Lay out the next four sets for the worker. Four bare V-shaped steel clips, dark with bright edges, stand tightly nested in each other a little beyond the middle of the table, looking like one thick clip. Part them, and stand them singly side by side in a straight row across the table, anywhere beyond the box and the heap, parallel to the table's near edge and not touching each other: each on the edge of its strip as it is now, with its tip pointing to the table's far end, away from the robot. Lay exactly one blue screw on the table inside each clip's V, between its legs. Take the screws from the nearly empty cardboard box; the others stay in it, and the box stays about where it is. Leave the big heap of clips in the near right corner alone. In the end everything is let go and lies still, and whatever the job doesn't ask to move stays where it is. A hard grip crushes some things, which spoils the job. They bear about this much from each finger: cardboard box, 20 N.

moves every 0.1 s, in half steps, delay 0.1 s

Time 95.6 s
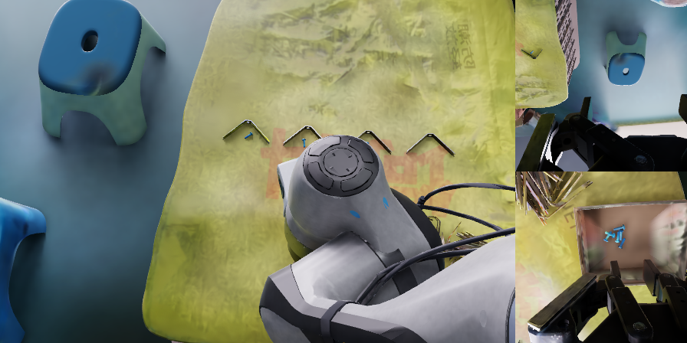C565 R516719313500600500450500414030e563575240 L413640326504588548400501507088e418600176

R498546504500500500492
R496556506
R496558504
R498554504
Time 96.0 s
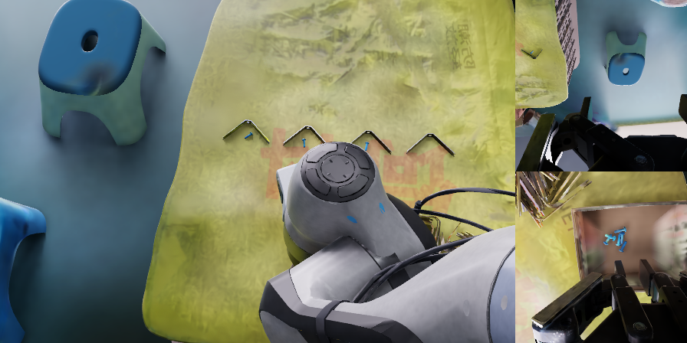C565 R516723312500600500450500414022e561576243 L413640326504588548400501507088e418600176

R498546504
R498536504
R498528506
R498522506
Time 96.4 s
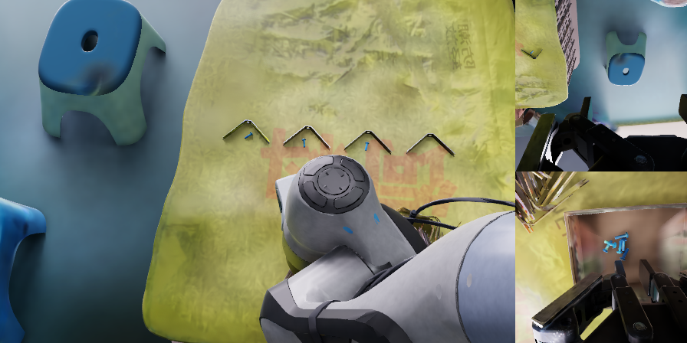C565 R516729312500600499450500414022e558578248 L413640326504588548400501507088e418600176

R498520508
R498518508
R498518508
R498518508
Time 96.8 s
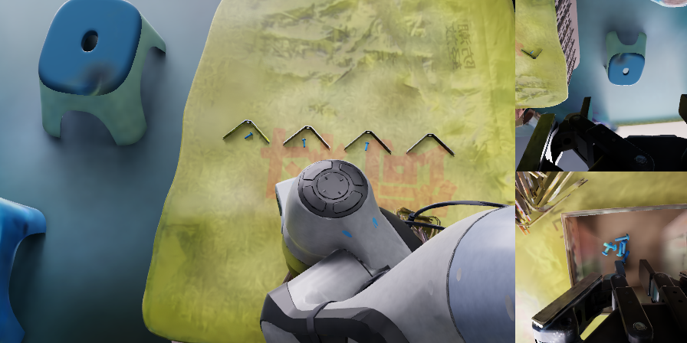C565 R516731312500600500450500414022e557578250 L413640326504588548400501507088e418600176

R498516508
R498516508
R498514508
R498512508
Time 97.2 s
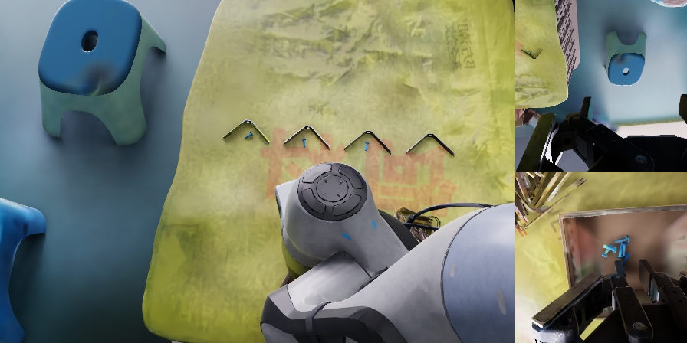C565 R516733312500600500450500414022e557579251 L413640326504588548400501507088e418600176

R497510510
R497508510
R497506510
R498506508
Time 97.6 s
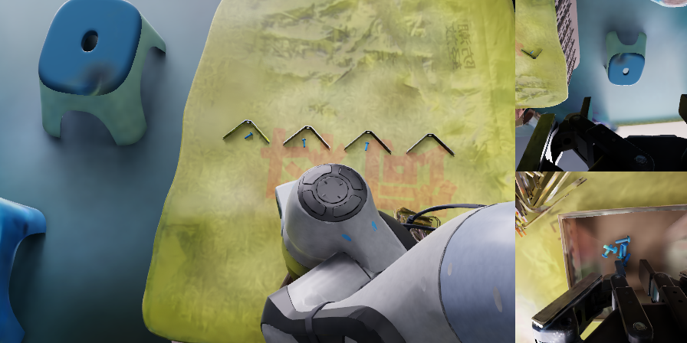C565 R516733312500600500450500414022e557579252 L413640326504588548400501507088e418600176

R498504506
R500504504
hold
hold
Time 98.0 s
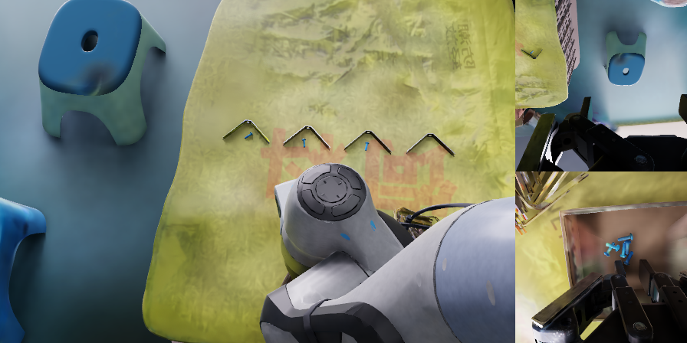C565 R516734313500600500450500414022e556580253 L413640326504588548400501507088e418600176

hold
hold
R502500500500500500478
R502500500500500500478
R502500500498500500479
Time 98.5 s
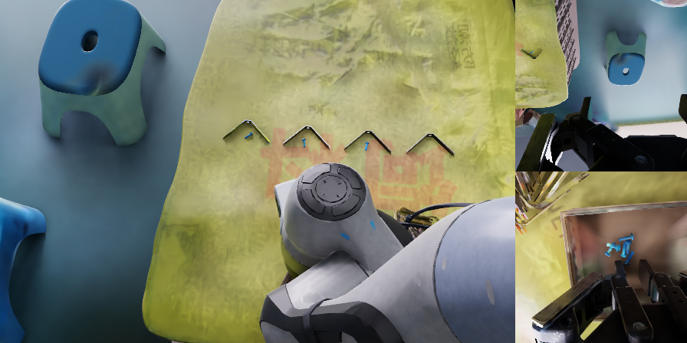C565 R516734313500600500450500414013e556580253 L413640326504588548400501507088e418600176

R502500498498500500494
R500500498498500500495
R500500498498500500495
R500486498498500500495
R500474498
R500452498
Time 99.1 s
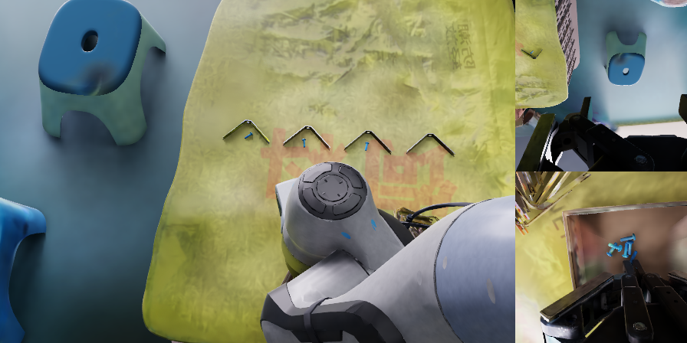C565 R516734313500600500449500414005e556580253 L413640326504588548400501507088e418600176

R498430496
R504406498500494500495
R510386501502490502495
R539400526502472502495
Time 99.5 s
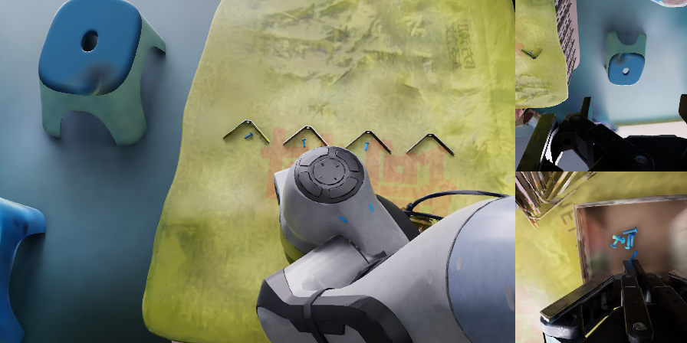C565 R516728315501600499449500414005e558578250 L413640326504588548400501507088e418600176

R565420550500456502495
R592450575500442502495
R605472594498436502495
R610486606498430502495
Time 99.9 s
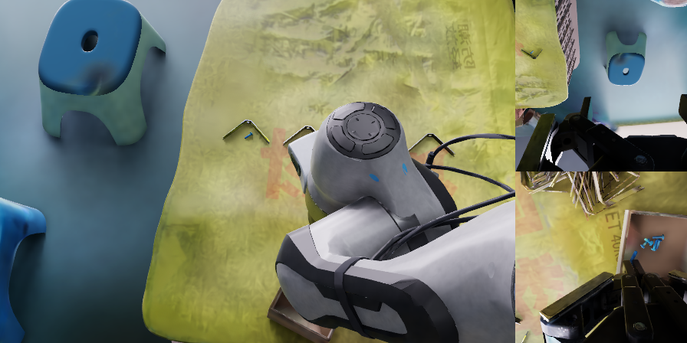C565 R526718324501600501469501405005e564576245 L413640326504588548400501507088e418600176

R608496614496426502495
R603504620496422502495
R599508626494422502495
R593510624494424504495
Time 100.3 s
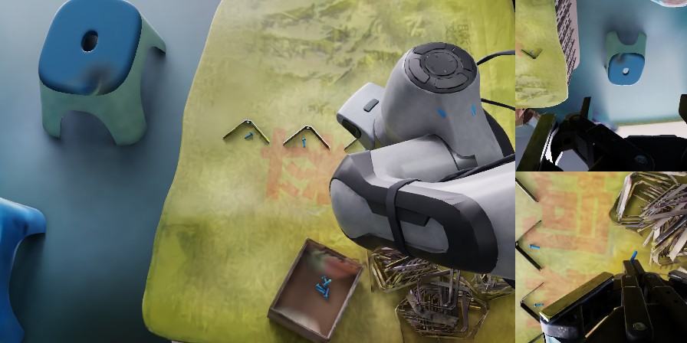C565 R546716342502600502507502400005e566578251 L413640326504588548400501507088e418600176

R587508623494426504495
R578514615494432506495
R568520606496438506495
R545542583496448506495
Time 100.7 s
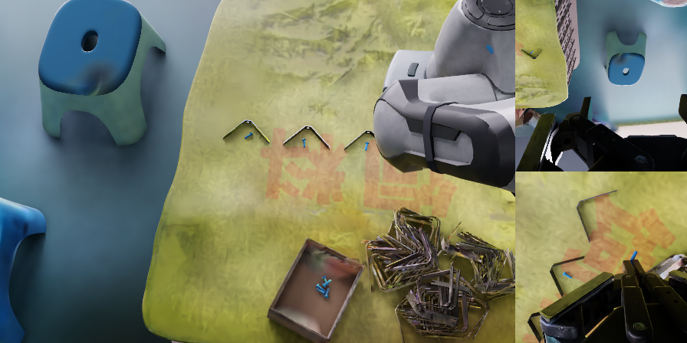C565 R563718360503600501543500410005e568583264 L413640326504588548400501507088e418600176

R525560562496454506495
R500572536496470508495
R483574523498482508495
R475560515500492508495
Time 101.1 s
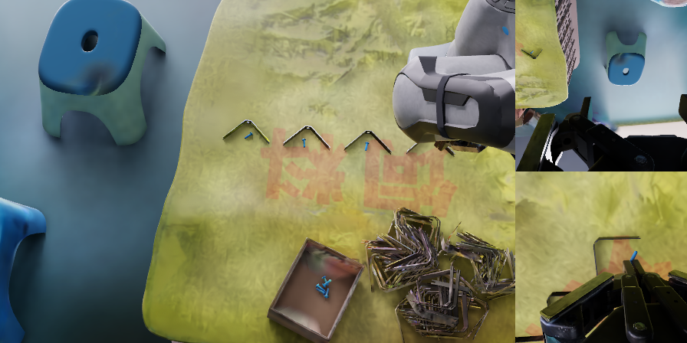C565 R572727368504600499561497421005e569590274 L413640326504588548400501507088e418600176

R475546511502496508495
R477526511502496508495
R479512511504498508495
R479500509504498508495
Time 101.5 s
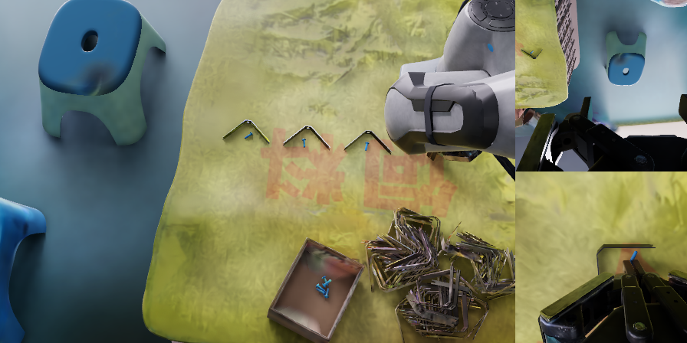C565 R571736368504600498562496422005e569594280 L413640326504588548400501507088e418600176

R479494509504498508495
R480496507502498508495
R480496505502498508495
R482496505502498508495
R482494505502498508495
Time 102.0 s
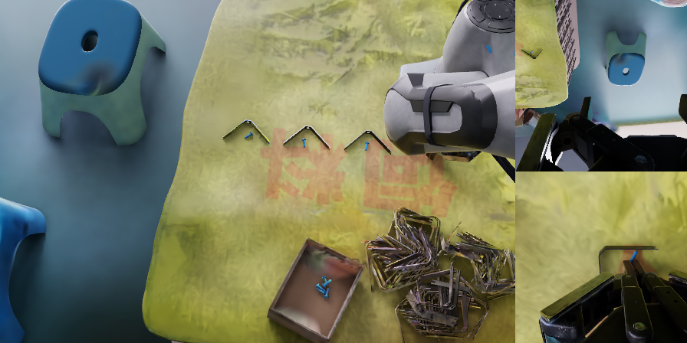C565 R571736369504600499563497422005e569594280 L413640326504588548400501507088e418600176

R484494505502498506495
R490496503
R494496502
hold
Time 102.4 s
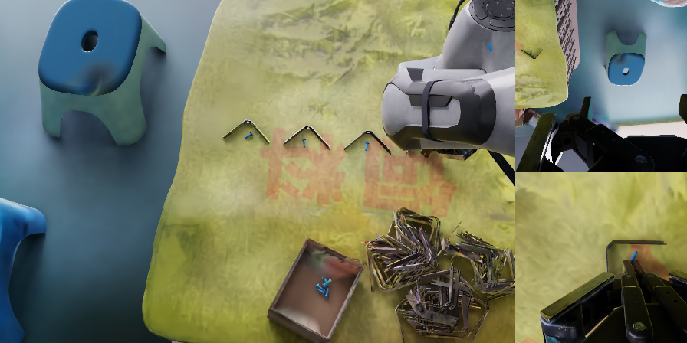C565 R569736370501600499563499423005e569594280 L413640326504588548400501507088e418600176

hold
hold
R502498498500500500514
R500498498500500500506
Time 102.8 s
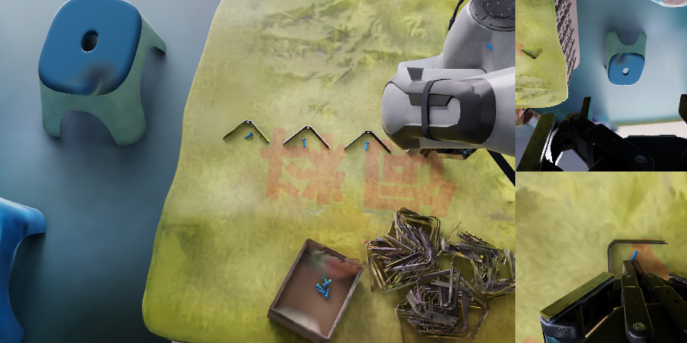C565 R568736370500600500563499423005e569594280 L413640326504588548400501507088e418600176

R500498498500500500506
hold
R500484498
R500472498
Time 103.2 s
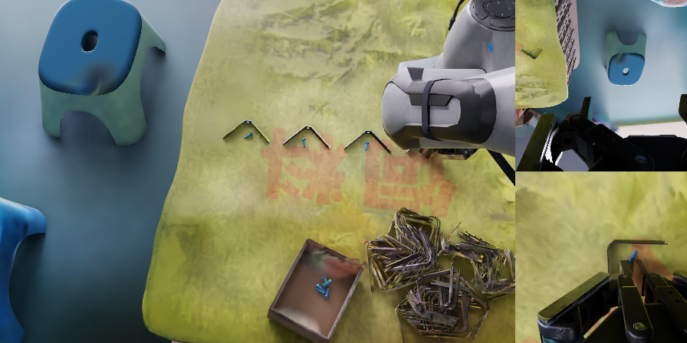C565 R569736370500600500563499423010e569594280 L413640326504588548400501507088e418600176

R500444498500500500540
R500420496500500500540
R501392490498500500540
R501376486496500500540
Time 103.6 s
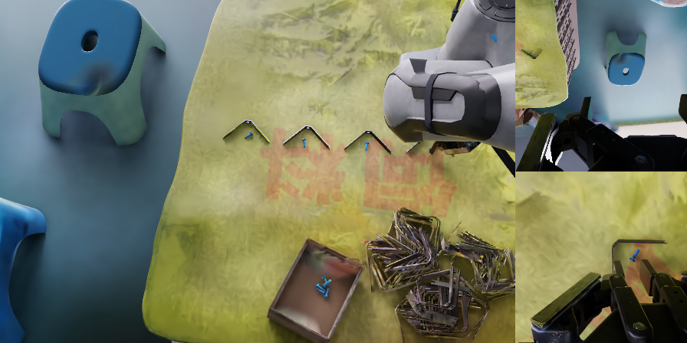C565 R568730372500600501563501423030e569592278 L413640326504588548400501507088e418600176

R503380484496500500540
R505392482496500498539
R505430482496500498527
R507464482496500498514
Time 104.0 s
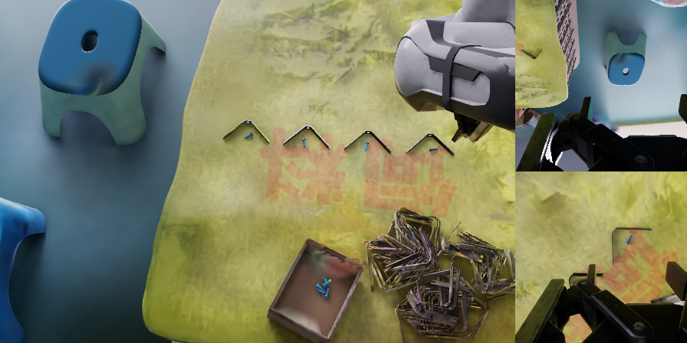C565 R568713372499600501563502423079e570586270 L413640326504588548400501507088e418600176

R507488484
R509500484
R507500484
R507500484
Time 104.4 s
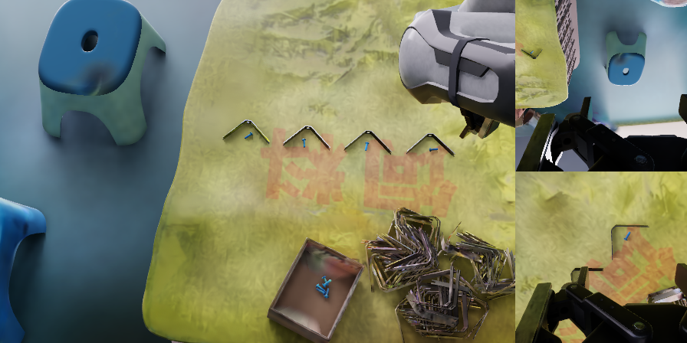C565 R568710371498600501563502423087e570585268 L413640326504588548400501507088e418600176

R507500488
R507498490
R506498494
R504496496
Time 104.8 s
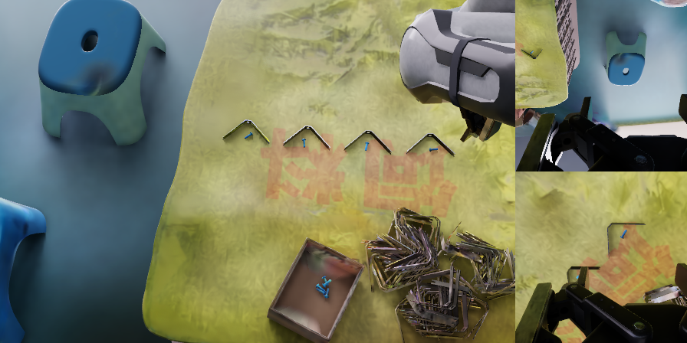C565 R568711370499600499563500423087e570585268 L413640326504588548400501507088e418600176

R504496496
R502496496
R500496498
R500496498
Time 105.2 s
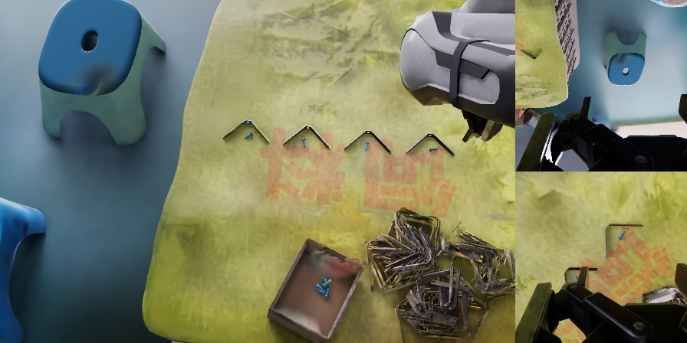C565 R568711370500600499564500423087e571585268 L413640326504588548400501507088e418600176

hold
hold
hold
hold
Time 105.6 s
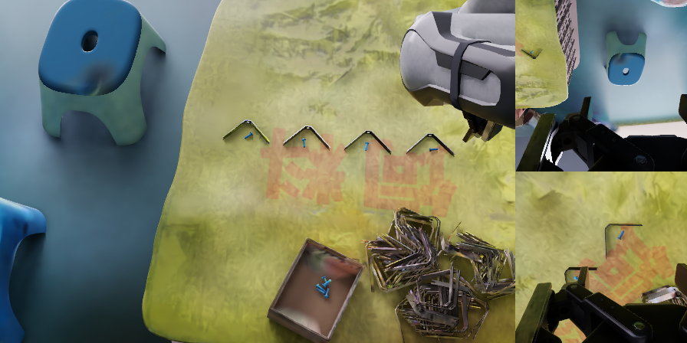C565 R568710370500600499563500423087e571585267 L413640326504588548400501507088e418600176

hold
hold
hold
hold
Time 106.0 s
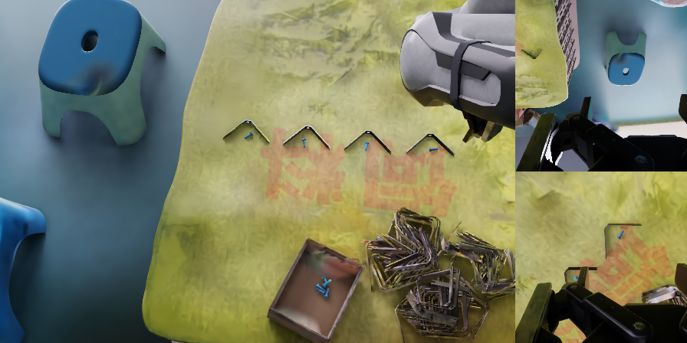C565 R568710370500600499563500423087e571585267 L413640326504588548400501507088e418600176

hold
hold
hold
hold
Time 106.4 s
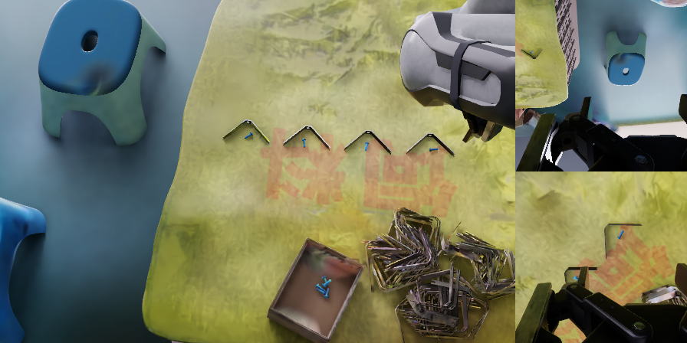C565 R568710370500600499563500423087e571585267 L413640326504588548400501507088e418600176

hold
hold
hold
hold
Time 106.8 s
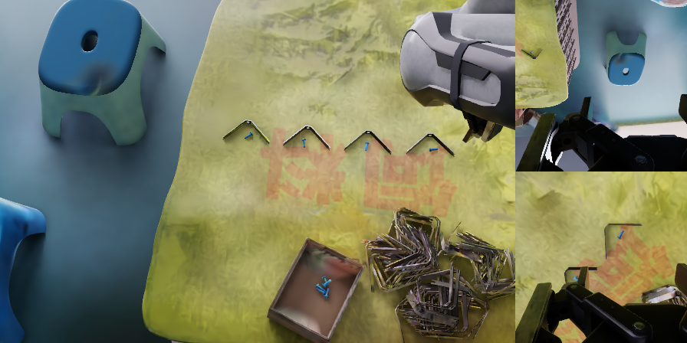C565 R568710370500600499563500423087e571585267 L413640326504588548400501507088e418600176

done
